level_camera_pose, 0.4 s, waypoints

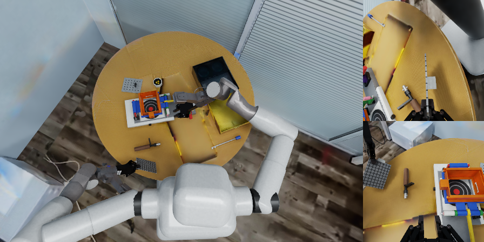R -27 984 363, -70 71 -13, -18 1 98, 18. L -221 1121 119, 67 71 21, -43 61 -67, 3. Camera 1227, 0 95 31, 100 0 0
R493746341430571487482501598018 L445780280567571521457561433003

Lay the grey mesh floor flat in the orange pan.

L446779280568570522458561433000
